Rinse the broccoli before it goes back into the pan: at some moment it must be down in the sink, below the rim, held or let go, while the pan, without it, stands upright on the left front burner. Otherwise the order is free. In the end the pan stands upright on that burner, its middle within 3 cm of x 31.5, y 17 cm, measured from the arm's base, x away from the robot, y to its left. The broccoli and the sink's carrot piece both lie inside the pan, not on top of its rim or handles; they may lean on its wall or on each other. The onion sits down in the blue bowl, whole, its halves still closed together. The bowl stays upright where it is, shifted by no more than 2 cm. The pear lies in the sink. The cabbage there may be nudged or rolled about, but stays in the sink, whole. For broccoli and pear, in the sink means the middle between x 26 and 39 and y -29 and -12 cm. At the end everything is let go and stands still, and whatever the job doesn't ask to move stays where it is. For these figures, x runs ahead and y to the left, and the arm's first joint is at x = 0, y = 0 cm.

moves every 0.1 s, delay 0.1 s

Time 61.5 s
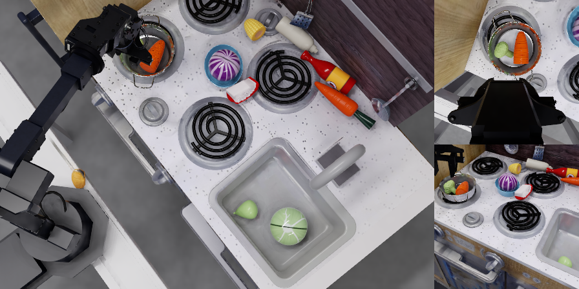C579 R453726332493600505410492544036

R488493494498498496500
R494497497
R498499497
R499499497
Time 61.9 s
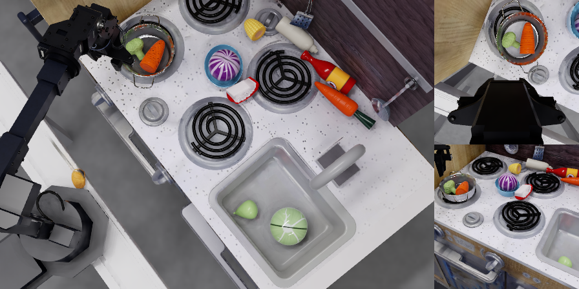C579 R450725331497600503409496542036

R500499497
R500499497
R499498498
R499499498
R500499498
R500499498
R499499498
R499499498
R500499498
R500499498
R499499498
R499499498
R500499498
R500499498
R499499498
R499499498
R500499498
hold
R499499498
R499499498
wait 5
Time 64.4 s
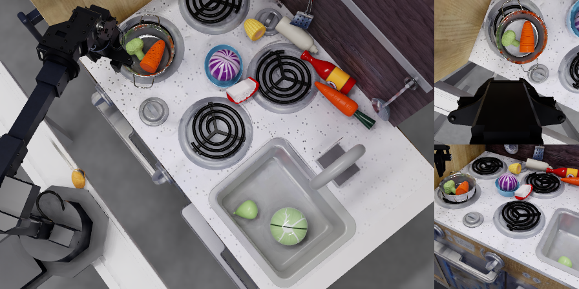C579 R450725330497600503410496542036

hold
hold
hold
hold
